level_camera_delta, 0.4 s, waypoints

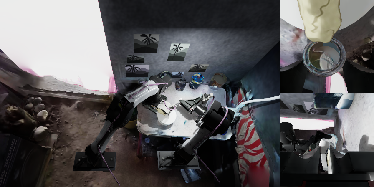R 274 884 444, -65 6 76, 12 99 2, 22. L 81 921 446, 5 100 -7, -62 -3 -79, 71. Camera 975, 2 87 49, 100 -2 0

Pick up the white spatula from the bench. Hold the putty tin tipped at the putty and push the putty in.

R493507499499498502478 L519496490500505497459
